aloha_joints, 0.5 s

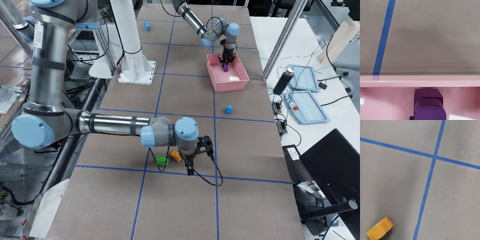R joints 87 -101 99 -81 134 -6, 434 -812 193, 5 0 -100, 22 -97 1, 88. L joints -45 -158 -36 -113 -120 -157, 688 88 40, 0 0 -100, 98 21 0, 32. Camera 423 -1137 1021, -4 56 -83, 100 8 0
[-0.787, -2.756, -0.631, -1.967, -2.090, -2.740, 0.36, 1.523, -1.760, 1.730, -1.418, 2.335, -0.105, 1.00]

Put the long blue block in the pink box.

[-0.802, -2.718, -0.768, -1.860, -2.100, -2.726, 0.56, 1.523, -1.760, 1.730, -1.418, 2.335, -0.105, 1.00]
